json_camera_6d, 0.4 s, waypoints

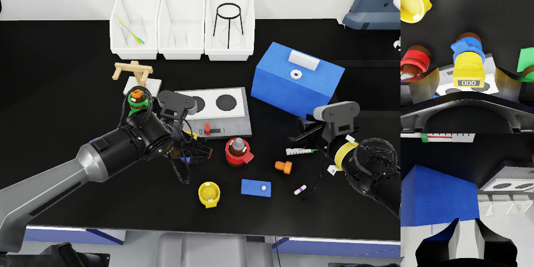R 251 -31 646, -25 -49 83, -96 21 -17, 22. L -44 28 636, 17 12 98, -94 -27 20, 79. Camera 697, -4 -48 -87
{"right": {"position": [0.251, -0.031, 0.646], "rotation": [0.092, 0.846, 0.526, -0.963, 0.209, -0.168], "gripper": 0.022}, "left": {"position": [-0.044, 0.028, 0.636], "rotation": [-0.285, 0.956, -0.068, -0.943, -0.267, 0.200], "gripper": 0.079}}

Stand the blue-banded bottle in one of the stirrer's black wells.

{"right": {"position": [0.251, -0.032, 0.646], "rotation": [0.097, 0.847, 0.522, -0.962, 0.215, -0.170], "gripper": 0.022}, "left": {"position": [-0.042, 0.018, 0.630], "rotation": [-0.280, 0.960, -0.023, -0.940, -0.269, 0.209], "gripper": 0.080}}
